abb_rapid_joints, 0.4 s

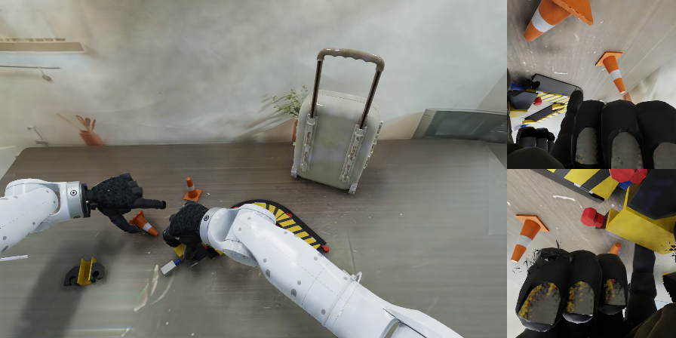R joints -62 -88 37 -71 -80 -19 17, 411 173 52, -35 37 -86, -75 -66 3, 24, tips 10 -144 198, 9 -171 189, 3 -134 103, 12 -132 88, 23 -131 82. L joints 38 -41 -10 -47 77 -37 56, 500 280 73, -5 -24 -97, 69 -71 14, 65, tips -57 121 191, -49 198 187, -32 128 99, -19 132 92, -5 139 85. Camera 79 -11 700, 67 2 -74, 0 -100 -2
T_ROB_R: MoveAbsJ [-62.1,-87.8,37.2,-70.9,-80.3,-18.6,16.8], vmax, fine, tool0;
T_ROB_R: g_MoveTo 23.5;
T_ROB_R: Set_thumb [9.7,-143.8,198.0];
T_ROB_R: Set_index [9.3,-170.7,189.1];
T_ROB_R: Set_middle [2.6,-133.7,102.7];
T_ROB_R: Set_ring [11.6,-132.5,88.3];
T_ROB_R: Set_little [22.6,-130.6,82.4];
T_ROB_L: MoveAbsJ [38.3,-41.2,-9.6,-46.9,77.4,-36.7,56.2], vmax, fine, tool0;
T_ROB_L: g_MoveTo 64.6;
T_ROB_L: Set_thumb [-56.9,121.2,191.1];
T_ROB_L: Set_index [-48.9,198.2,187.3];
T_ROB_L: Set_middle [-32.0,128.3,98.9];
T_ROB_L: Set_ring [-19.4,132.3,91.8];
T_ROB_L: Set_little [-4.9,138.7,85.3];

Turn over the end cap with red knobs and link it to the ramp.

T_ROB_R: MoveAbsJ [-61.9,-88.4,36.7,-68.7,-80.9,-18.5,15.1], vmax, fine, tool0;
T_ROB_R: g_MoveTo 0.0;
T_ROB_R: Set_thumb [9.7,-144.3,197.8];
T_ROB_R: Set_index [9.2,-170.9,189.2];
T_ROB_L: MoveAbsJ [38.2,-41.3,-9.6,-46.6,77.4,-36.6,56.4], vmax, fine, tool0;
T_ROB_L: g_MoveTo 66.6;
T_ROB_L: Set_thumb [-56.7,121.3,191.1];
T_ROB_L: Set_index [-48.8,198.1,187.3];
